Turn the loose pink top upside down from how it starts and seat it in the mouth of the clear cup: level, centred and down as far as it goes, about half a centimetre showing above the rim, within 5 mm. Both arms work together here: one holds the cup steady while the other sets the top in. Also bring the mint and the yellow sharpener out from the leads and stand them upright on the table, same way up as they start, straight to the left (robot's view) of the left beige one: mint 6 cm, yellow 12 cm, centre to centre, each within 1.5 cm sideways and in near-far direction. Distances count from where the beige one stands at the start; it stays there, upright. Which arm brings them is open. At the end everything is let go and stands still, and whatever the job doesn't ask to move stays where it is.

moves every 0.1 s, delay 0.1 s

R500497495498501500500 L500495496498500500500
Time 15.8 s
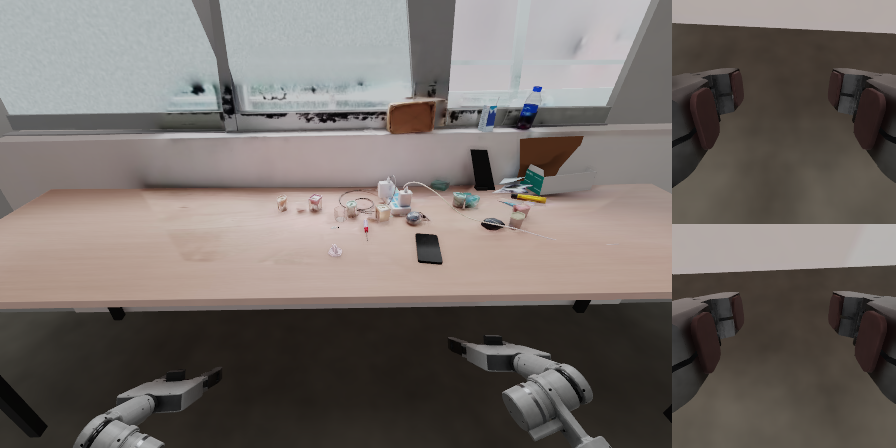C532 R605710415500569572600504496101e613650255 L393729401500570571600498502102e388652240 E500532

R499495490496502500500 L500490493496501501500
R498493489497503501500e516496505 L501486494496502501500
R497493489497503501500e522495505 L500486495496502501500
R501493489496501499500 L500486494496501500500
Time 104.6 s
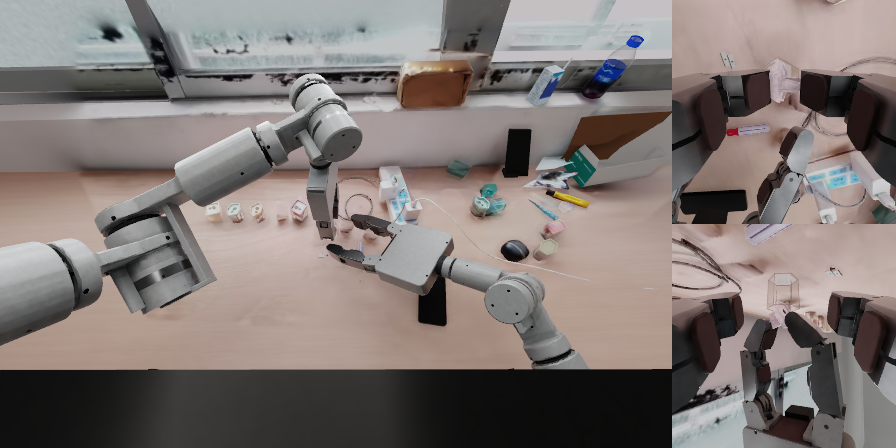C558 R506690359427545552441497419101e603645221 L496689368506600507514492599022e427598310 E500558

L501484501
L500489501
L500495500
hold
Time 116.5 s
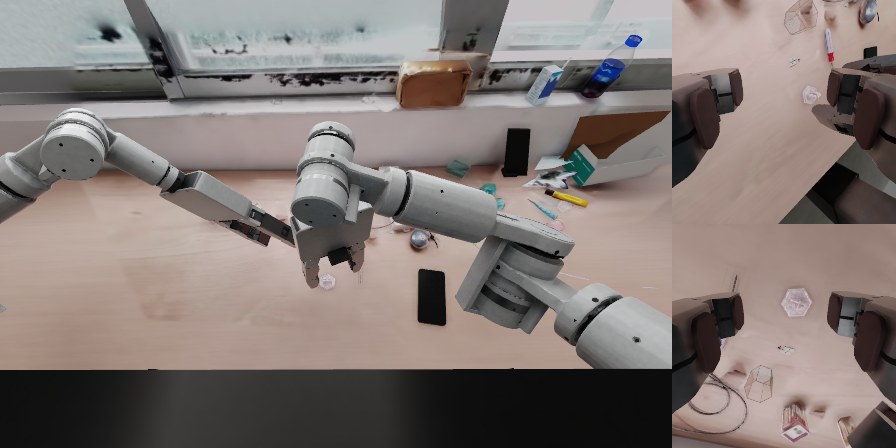C558 R498689330500600500406500466101e571602304 L464677348558582501576446465101e342603291 E500558

R494501500500501500500e496491504 L495497504501501499500
R494501501e497491504 L496497503
R496500502 L496497504501501499500
R496500501 L497497503e494490501
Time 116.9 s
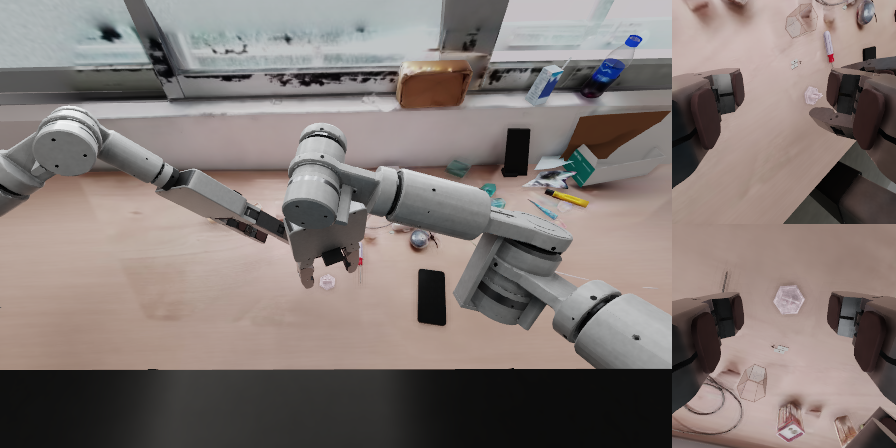C558 R495689330500600500406500467101e570600304 L462676349559581501575446463102e341602290 E500558

R495500500 L497498503e494489502
R496500500 L496499503
R497500500 L497498502501501500500
R497500500 L498498502
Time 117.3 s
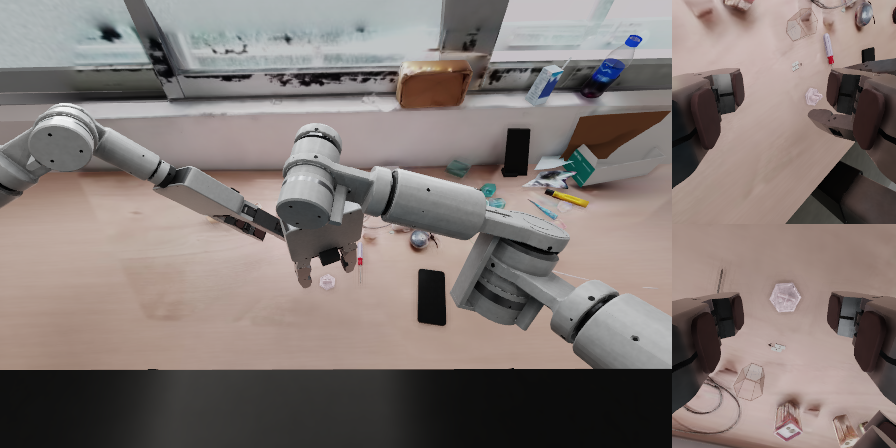C558 R494690330500600500406500467101e568599304 L461675351559581501574446461102e339599291 E500558

R497500500 L498499502
R497500500 L498499502
R498500501500501500500 L498499502501500499500e495493500
R498500501 L498498501e494492500
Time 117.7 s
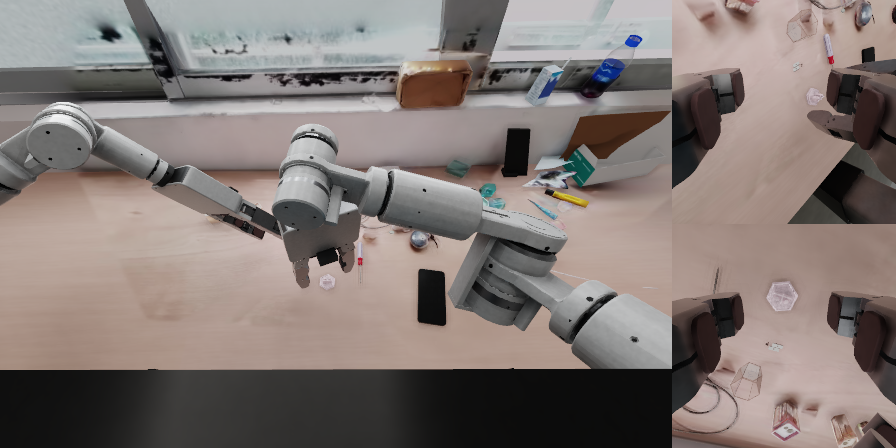C558 R493690330500600500405500467101e567599304 L461675352560580502574445461102e338598291 E500558

R498500500 L497499501
R497500500 L498499502
R497500501e499493503 L498499502
R498500500e499493503 L498499501500501500500
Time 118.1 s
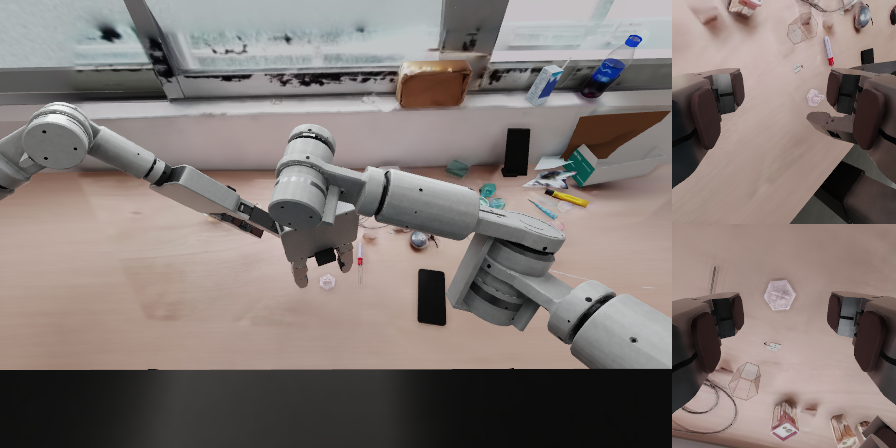C558 R491690330499600500406500467101e566598304 L460674352560580502574445461102e337597291 E500558

R499500501 L498498501
R498500501 L499498502
R498500501 L499499502501500499500
hold
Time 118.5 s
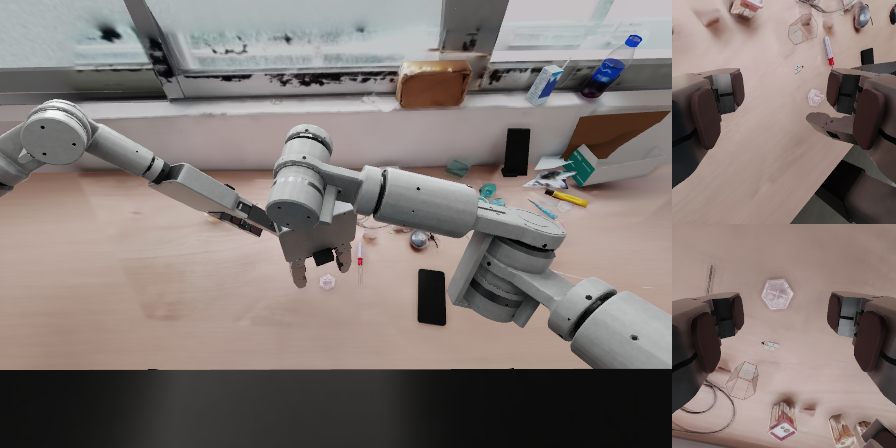C558 R490690330500600500405500468101e566597304 L459673353561580502573445459102e337596291 E500558

Le498495501
Le499494503
hold
hold
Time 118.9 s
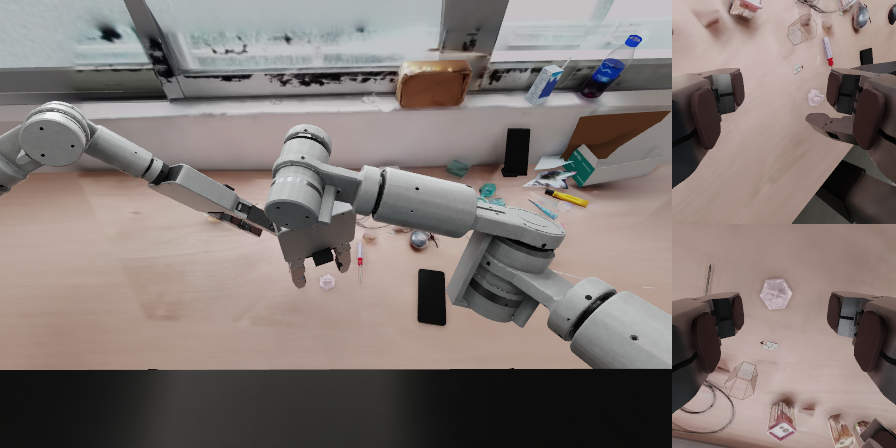C558 R490690330500600500405500468101e566597304 L459674353561579502573445459102e336595291 E500558

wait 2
R504505499500500500462
R507510498500500500462
R508512498499500500506
R508511498
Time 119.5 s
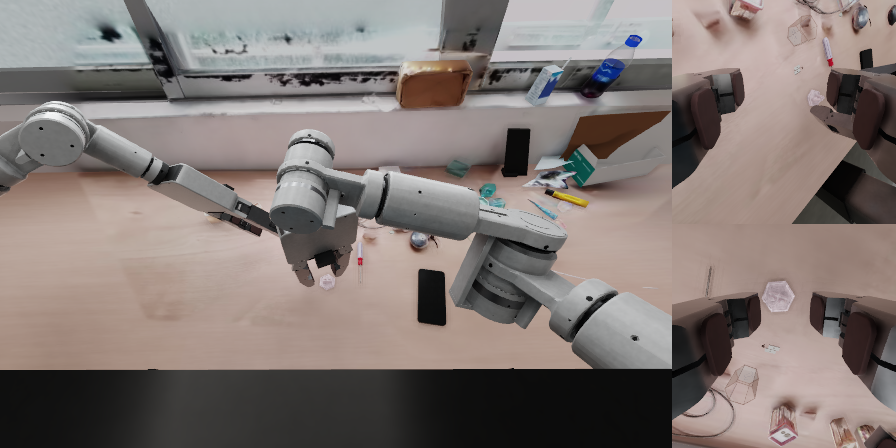C558 R492692330500600500405500468062e567598304 L459674353561579502573445459102e336595291 E500558

R508511498
R506508498500499500500
R503508499500499500494
R501509500500500500494
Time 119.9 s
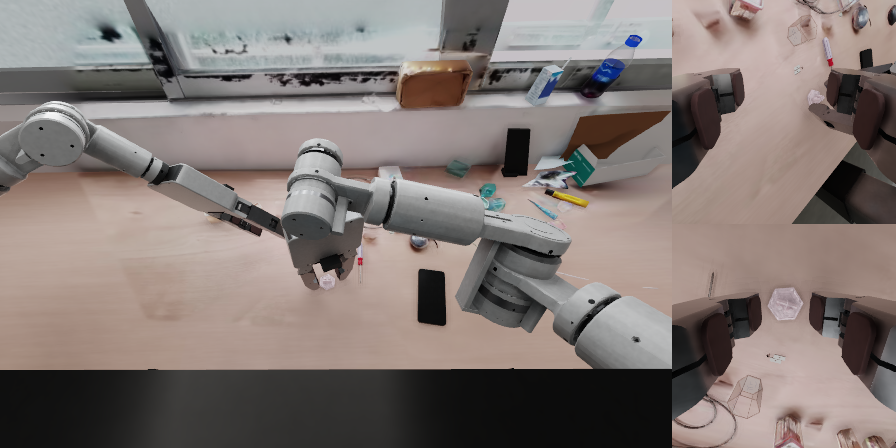C558 R494697329499600500406499467050e570601303 L459674353561579502573445459102e336595291 E500558

R501509500
R501507500
R500503500500500500470
R500501500500500500473
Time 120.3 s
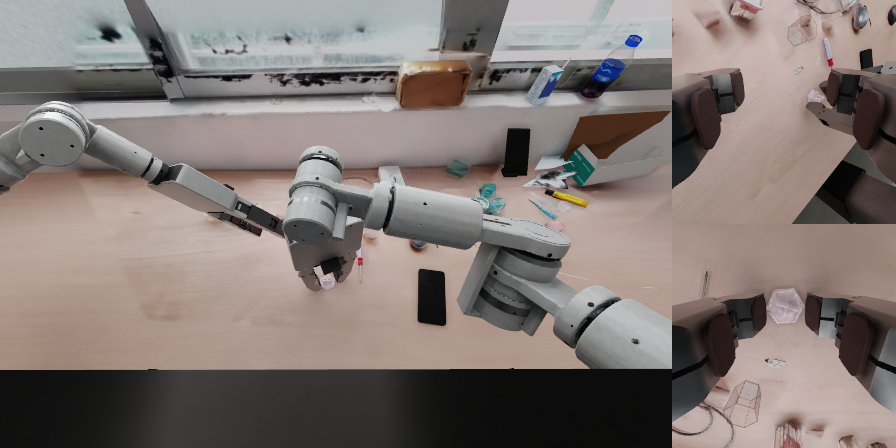C558 R494699329499600500406499467029e570602303 L459674353561579502573445459102e336595291 E500558

hold
hold
hold
hold
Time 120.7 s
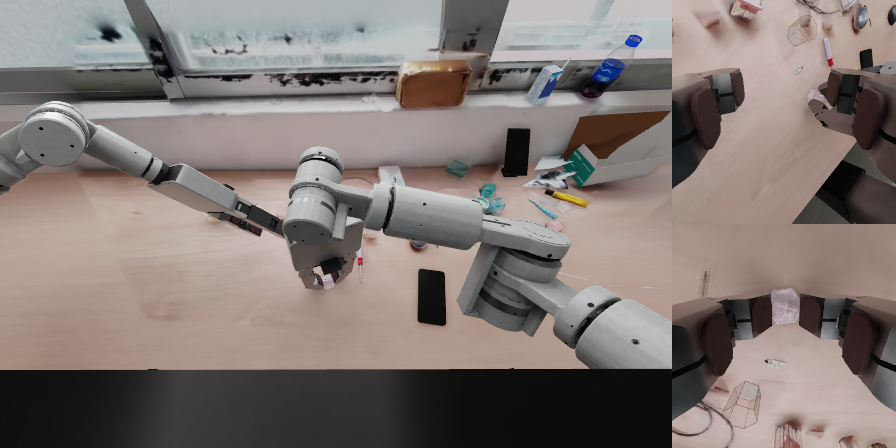C558 R494700329499600500406499467025e570602303 L459674353561579502573445459102e336595291 E500558

hold
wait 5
R500493499
R500487499
R499485501
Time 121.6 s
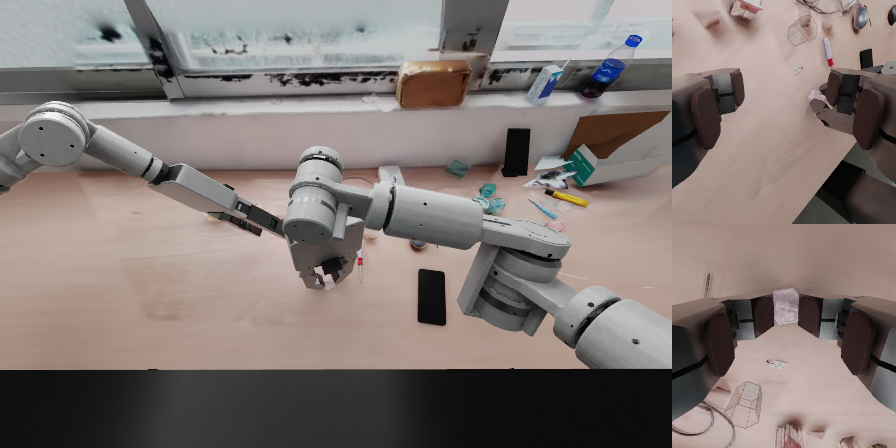C558 R495698329500600500406500467025e570602303 L459674353561579502573445459102e336595291 E500558

R499485501
R500485500
R499491500
R499497501
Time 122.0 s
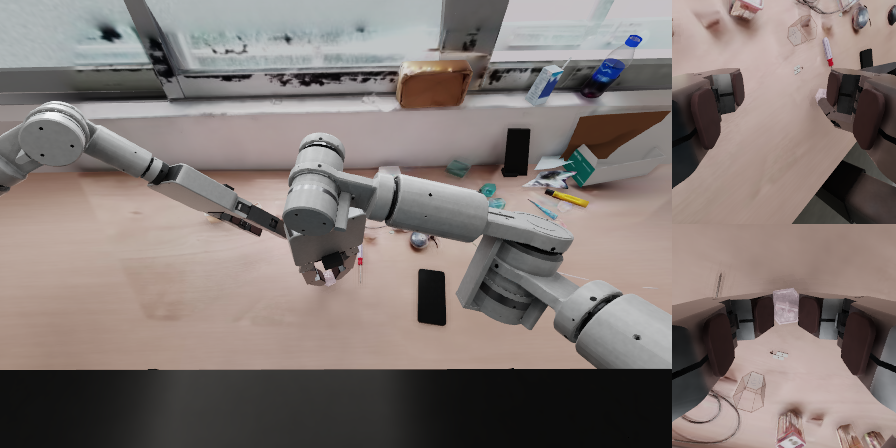C558 R495693329500600500406500467025e571600304 L459674353561579502573445459102e336595290 E500558

hold
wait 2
R501494502499501505500 L504496499504502497500
R501489504498502511500 L507492499508503494500
R503488506498502512500 L506493497508503494500
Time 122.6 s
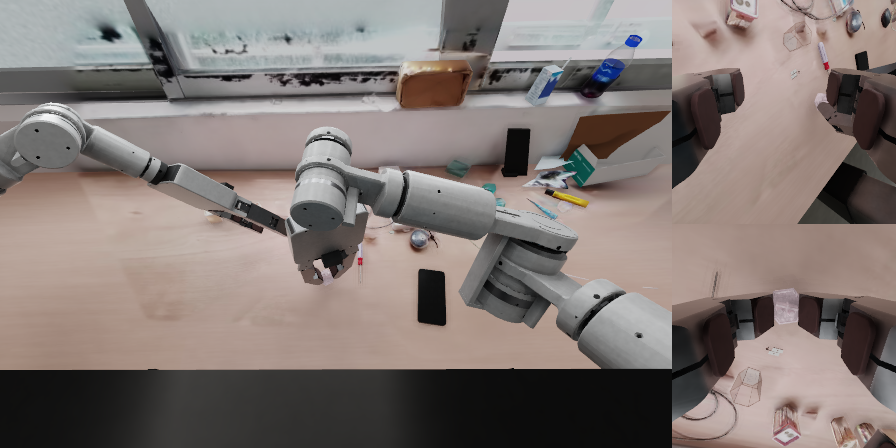C558 R494690330492600498406492468025e576602305 L461672353565576505569444454102e334595288 E500558

R504488505497502512500 L506494497507503494500
R503487505497502512500 L507493498508504493500
R504488505497503512500 L506494498508503493500e475459497
R503488505497503512500 L503495497508502494500e476452500
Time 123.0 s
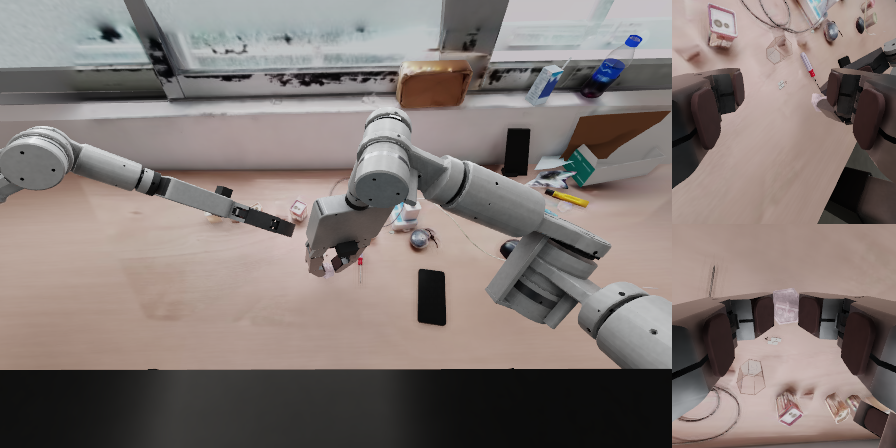C558 R495684332474596495408474471025e591608305 L465668352573567511560443444102e328592282 E500558

R503488505497502512500 L501495499508503495500
R503488505498502512500 L503494499508503495500e492493492
R504488505498503512500 L507493499508503493500
R504488505497503512500 L505494498508503493500e496512486
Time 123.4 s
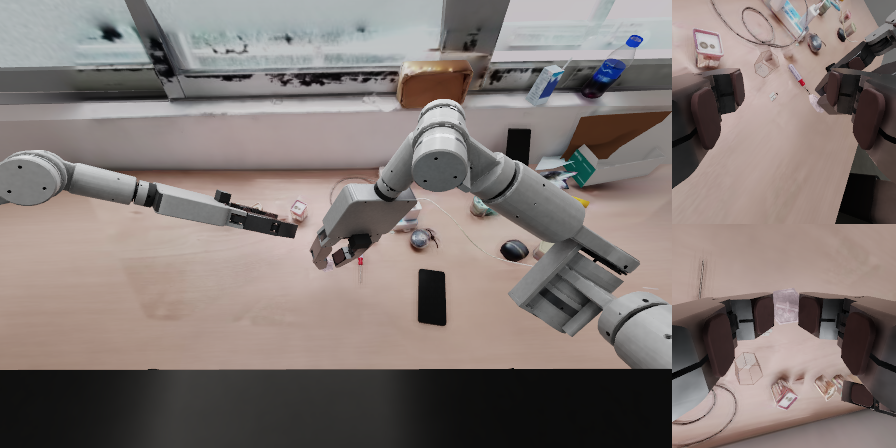C558 R496679334457590493413457475025e604614302 L467665352579559515552447433102e322582281 E500558

R503489505497502512500 L506494498507503493500e498520484
R503489505497502512500 L507494498507503494500
R503488505497503512500 L508493498508503493500
R503488505497503512500 L507493498508503493500
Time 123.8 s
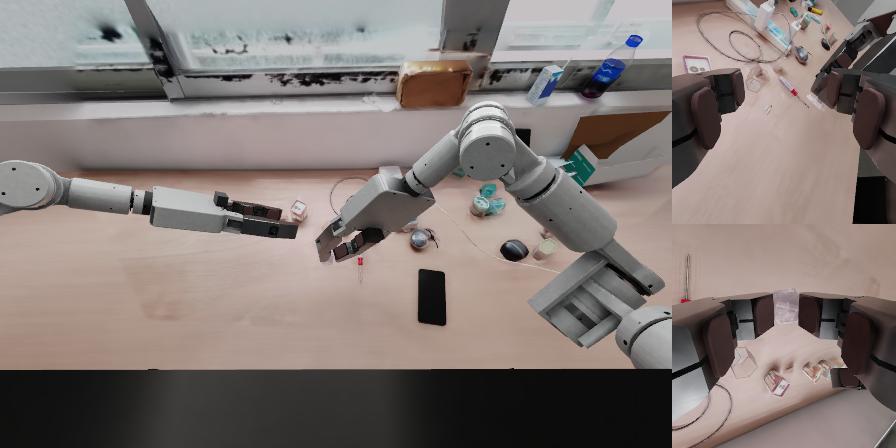C558 R496674336443582491421443479025e613618297 L469662352585550518545451425102e321587276 E500558

R504488504497502512500 L507494498507502493500
R504488505497502512500 L508493499508503493500
R503489506497503511500 L508494498507503493500
R503489505497503512500 L508493499507503492500
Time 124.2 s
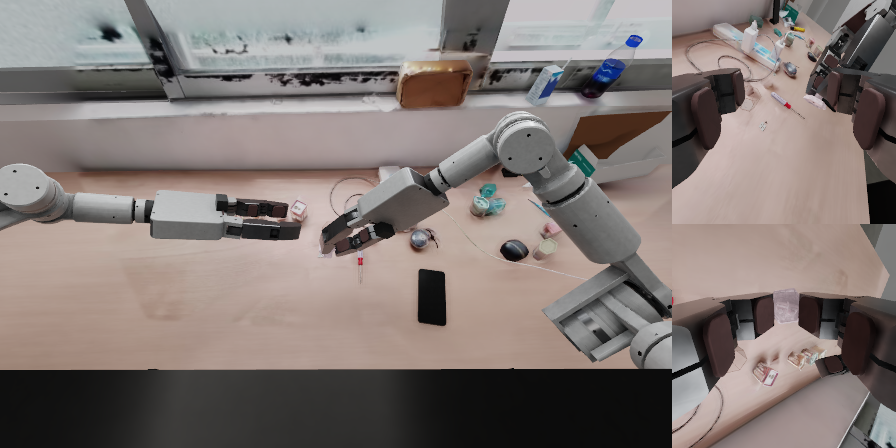C558 R497668338428568490433427484025e622623289 L473658351591537519535457417102e323598269 E500558

R503488504497502513500 L508493499508503492500
R503490505497502511500 L508493500507502493500e511521492
R502489505497503511500 L508493499507503493500e512519494
R502487505497503513500e502511483 L508492499508503493500
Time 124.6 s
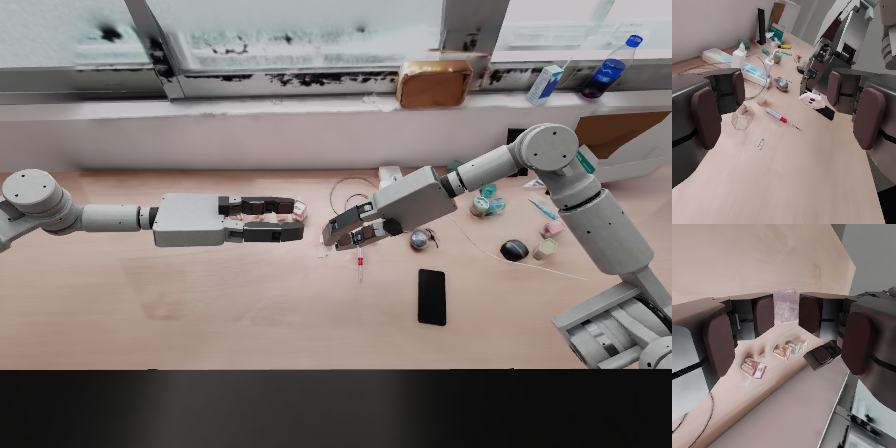C558 R497663340416554490447416489025e625627283 L476655350595525518526465410102e328608265 E500558

R503489504497502512500 L508492500507502493500
R502489505496502512500 L508492499508503493500
R502488505496502512500 L508492500508503492500
R502488505497503512500 L508492501507503493500
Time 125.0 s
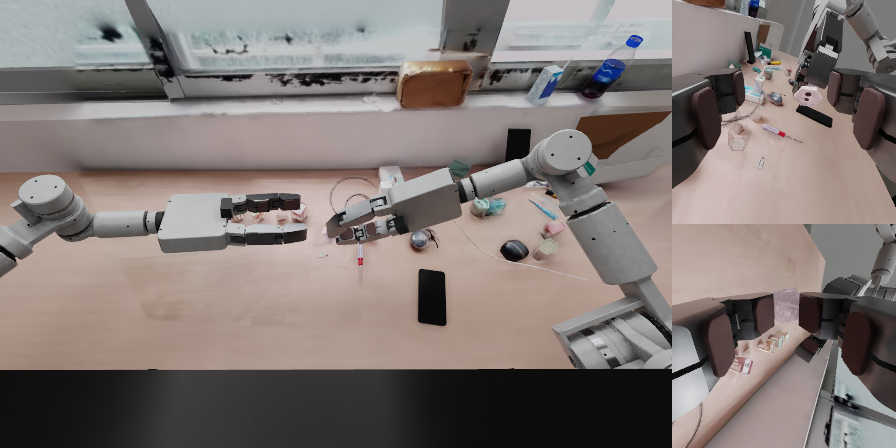C558 R499658342408537490463407494025e626631277 L480652350598513516519474405102e336618263 E500558

R502488505497503512500 L509492501508503493500
R502488504497502512500 L509491501509503492500
R502488505497502512500 L508491501508503493500
R501488505497502512500 L508490501507503493500
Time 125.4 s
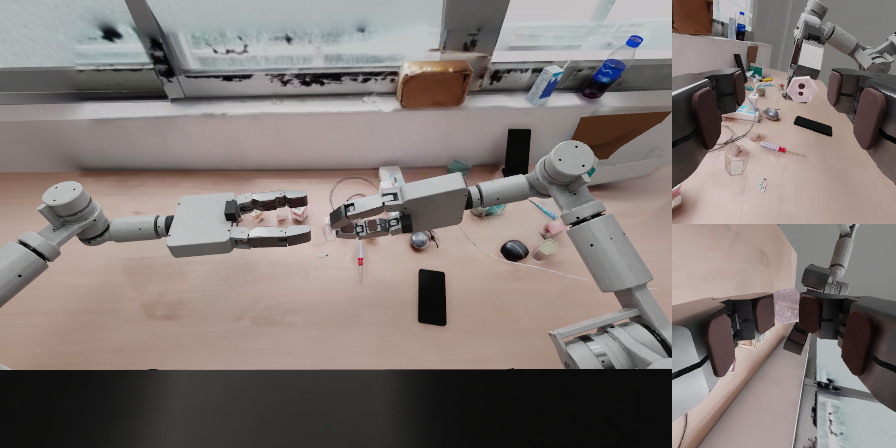C558 R500652344402520492480402498025e624634274 L483650349599501512512485402102e346625265 E500558

R501488505496503512500 L509490500508503492500
R501488505496503512500 L509491501508503493500
R502488504497502512500 L508491501508503493500
R502487505497502513500 L508490501508503493500
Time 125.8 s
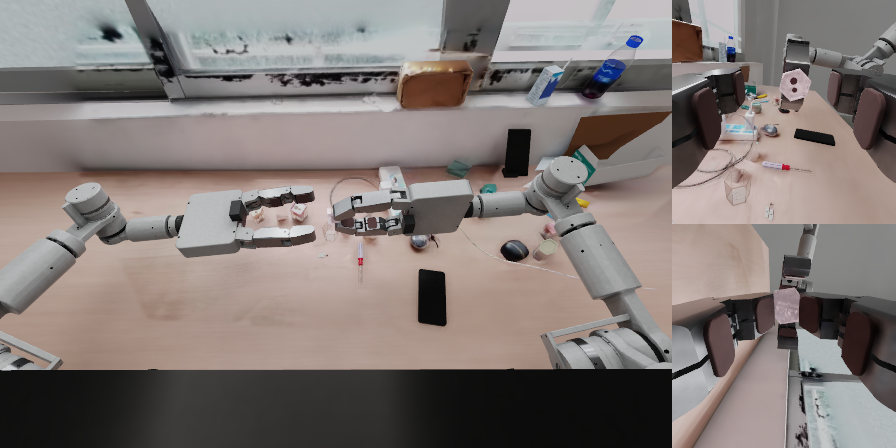C558 R500648346400504495496400503025e621635272 L486647348599491507506495400102e355629269 E500558

R501488505497502512500 L509491501508503493500
R501488505497502512500 L509491501508503493500
R501487505497502512500 L509490501508503492500
R501487505497502512500 L509490501508503493500
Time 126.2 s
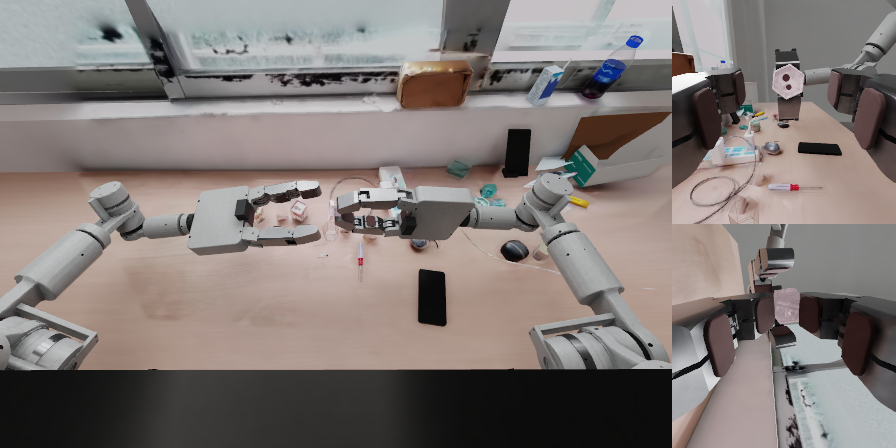C558 R501643347401486498514401507025e617636273 L489643348598480500502507400102e366630277 E500558

R500492503498501507500 L506493502504502496500
R499498501 L502496502
R500500500
hold
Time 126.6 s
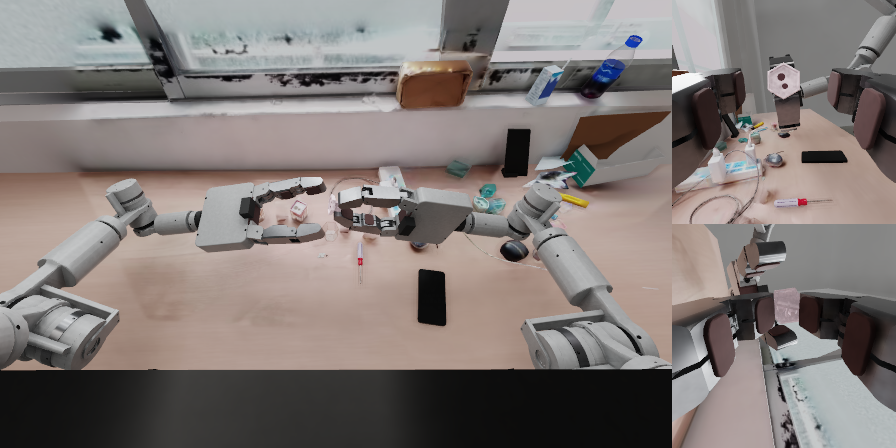C558 R501641348403478499522403508025e614636274 L491641348597476497500512401102e372628284 E500558

hold
L502499500
L505497500
L505497500
L504497500
L504498500
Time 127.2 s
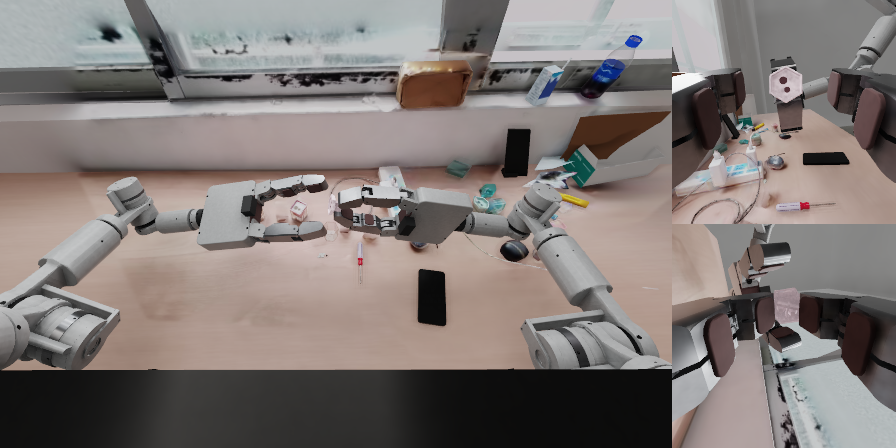C558 R501641348403478499522403508025e614636274 L492640349597476497500513401102e373628284 E500558

L504498500
L504498500
L503498500
L503498499
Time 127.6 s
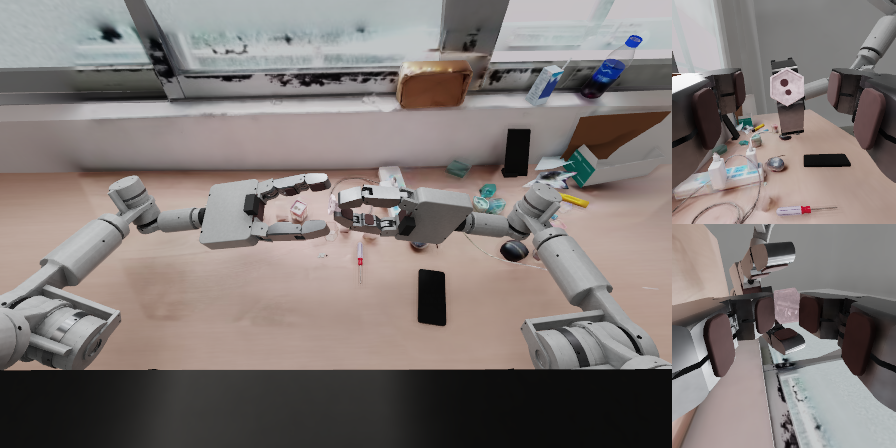C558 R501641348403478499522403508025e614636274 L494639349597476497500513401102e373628284 E500558

L503498499
L502499500
L502499500
L502499500
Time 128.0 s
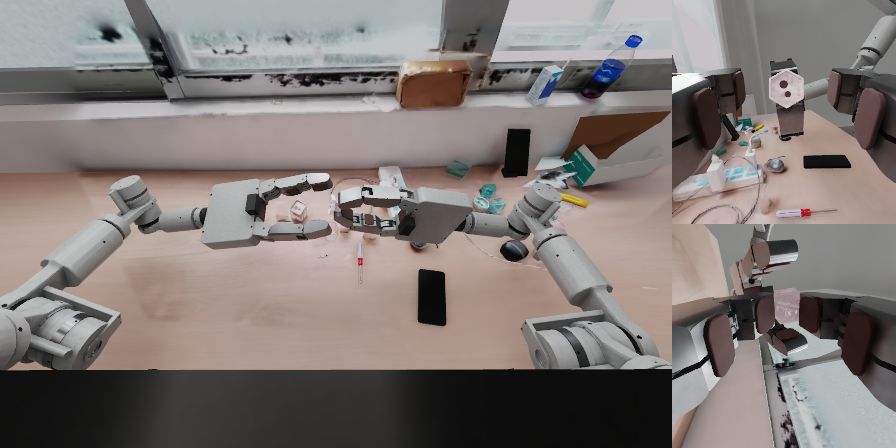C558 R501641348403478499522403508025e614636274 L495639349597476497500513401102e373629283 E500558

L502498500
L502498501
L502499500
L502499500
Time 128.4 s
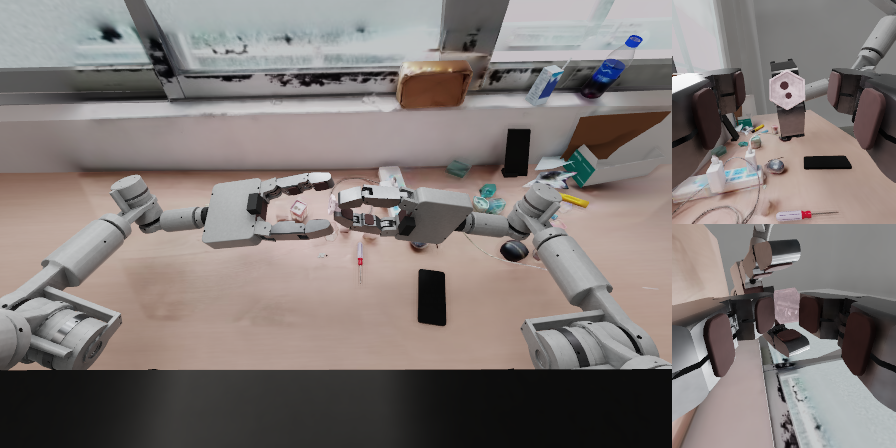C558 R501641348403478499522403508025e614636274 L495638349597476497500513401102e373629283 E500558

L503499500
L503498500
L501498500
hold
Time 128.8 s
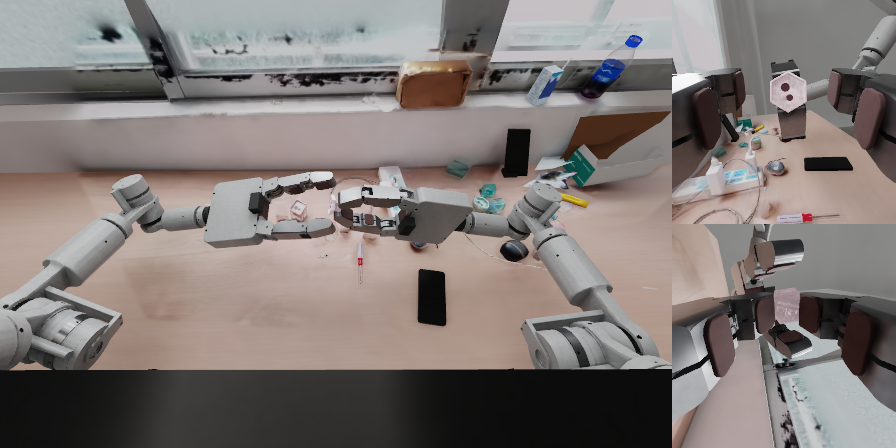C558 R501641348403478499522403508025e614636274 L496638349597476497500513401102e374629283 E500558

hold
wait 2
L501501499500500500487
L501502499500500500487
L500502499
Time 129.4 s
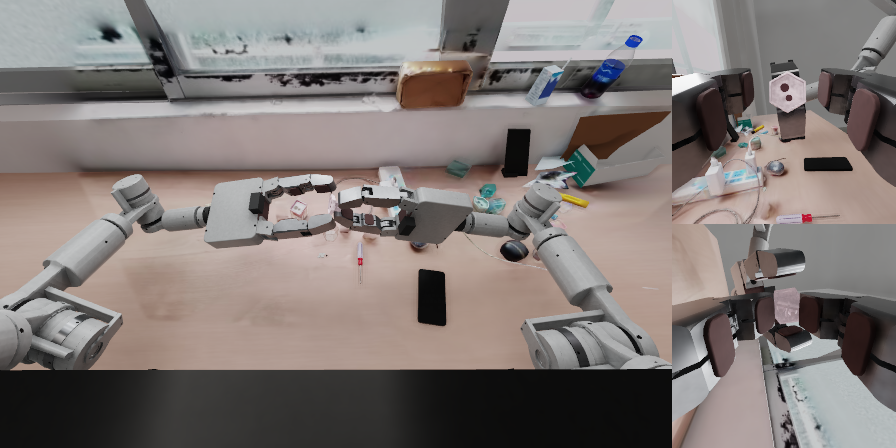C558 R501641348403478499522403508025e614636274 L497638349597475497500513401087e374629283 E500558

hold
L501500500500500500490
hold
hold
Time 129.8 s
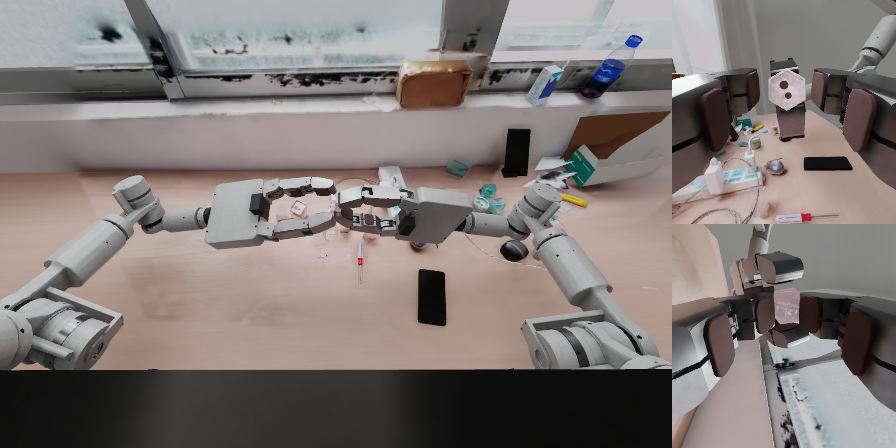C558 R501641348403478499522403508025e614636274 L497638349597476497500513401078e374629283 E500558

L501499500500500500491
L501499500500500500493
hold
L500500500499500500493
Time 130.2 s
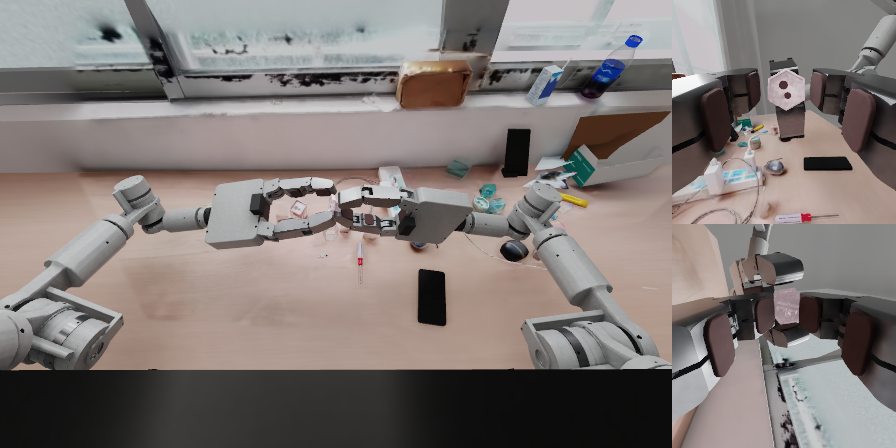C558 R501641348403477499522403508025e614636274 L497638349597476497500513401057e374629283 E500558

L500500500
L501499500500500500509
L501499500500500500495
L501499499500500500496
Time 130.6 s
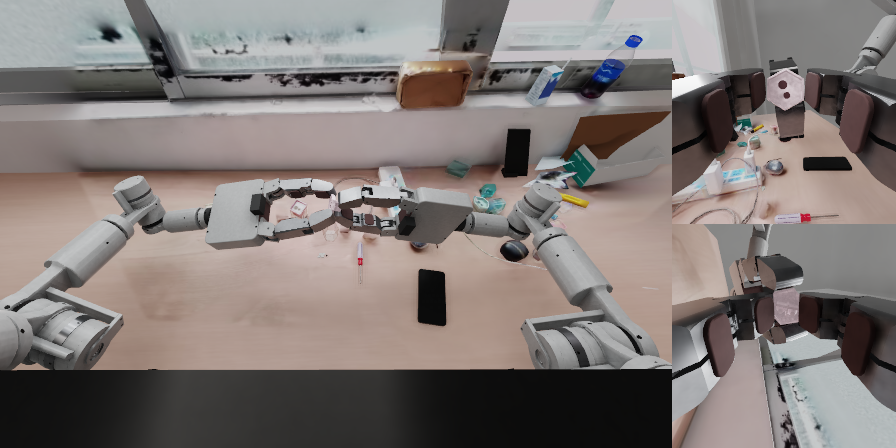C558 R501641348403477499522403508025e614636274 L497638349597476497500512401051e374629283 E500558

L502499500
L502499500
L502500500
L502499500500500500496
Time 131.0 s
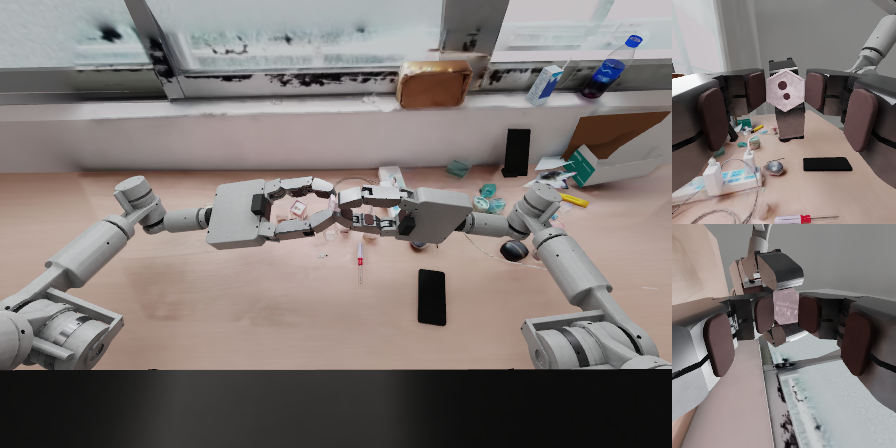C558 R501641348403477499522403508025e614636274 L498638348597475497500512401046e374629283 E500558

L502499500
L503499500500500500513
hold
L500499500500500500505
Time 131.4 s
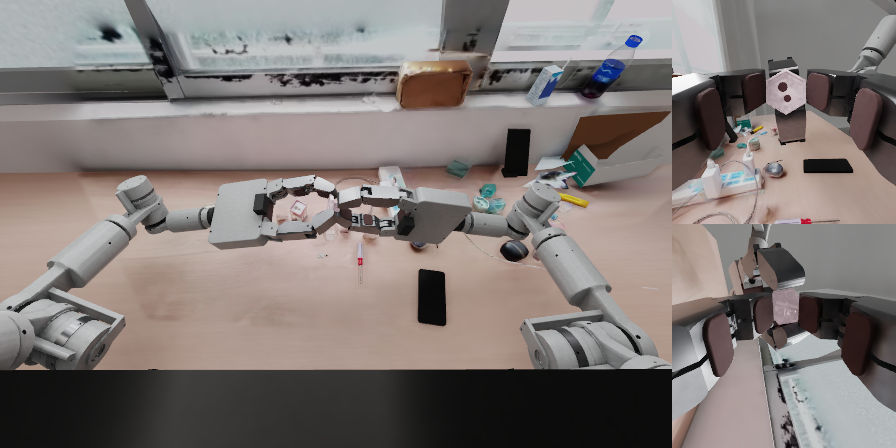C558 R501641348403477499523403509025e614636274 L499638348597475497500512401040e375630283 E500558

L500499500500500500510
hold
L500500500500500500506
L500500500500500500507
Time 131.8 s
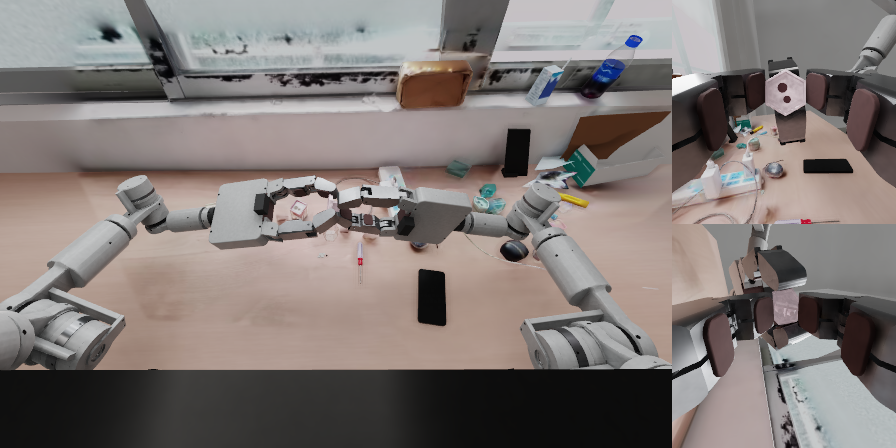C558 R501641348403477499523403509025e614636274 L499638348597475496500513401037e375630283 E500558

hold
L500499500500500500510
hold
L500500500500500500507
